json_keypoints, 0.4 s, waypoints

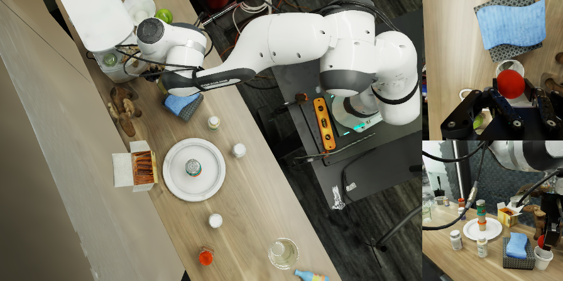R 609 -289 121, 1 -2 -100, 95 32 0, 42. Camera 592 142 1321, -4 -14 -99, -95 32 0
{"arm": {"points": [608.7, -286.5, 241.2, 580.1, -298.6, 121.2, 638.7, -278.7, 121.2]}}

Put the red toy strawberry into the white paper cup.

{"arm": {"points": [614.0, -288.9, 235.3, 604.0, -292.3, 115.3, 624.7, -285.1, 115.3]}}
